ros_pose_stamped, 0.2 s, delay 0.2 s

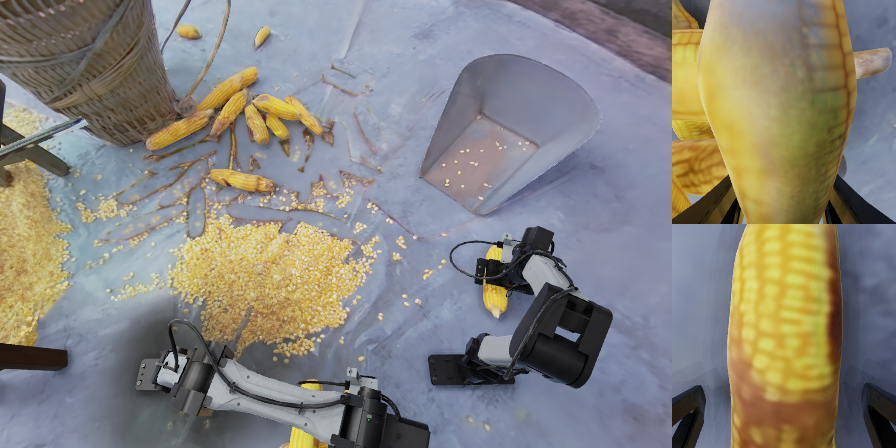R 226 -460 22, 24 -6 -97, -24 -97 0, 98. L -135 -57 125, -12 0 -99, -11 -99 2, 49. Camera -114 -7 930, 50 -2 -87, -2 -100 1
right_pose: {position: {x: 0.2260, y: -0.4605, z: 0.0217}, orientation: {x: 0.985, y: -0.119, z: 0.126, w: 0.016}}
right_gripper: {position: 0.0978}
left_pose: {position: {x: -0.1347, y: -0.0568, z: 0.1248}, orientation: {x: 0.997, y: -0.058, z: -0.060, w: 0.006}}
left_gripper: {position: 0.0487}

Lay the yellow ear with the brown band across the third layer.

right_pose: {position: {x: 0.2259, y: -0.4606, z: 0.0225}, orientation: {x: 0.984, y: -0.123, z: 0.126, w: 0.017}}
right_gripper: {position: 0.0555}
left_pose: {position: {x: -0.1343, y: -0.0517, z: 0.1234}, orientation: {x: 0.996, y: -0.060, z: -0.059, w: -0.005}}
left_gripper: {position: 0.0642}
